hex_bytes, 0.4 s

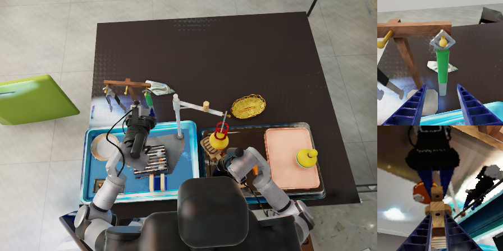R 138 1295 364, -17 95 26, -83 0 -56, 20. L -199 1110 541, 8 39 92, 100 0 -9, 51. Camera 1356, -1 92 38, 100 1 0

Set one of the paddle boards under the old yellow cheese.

8067FF82E800800800FFF8068047FF800800800830
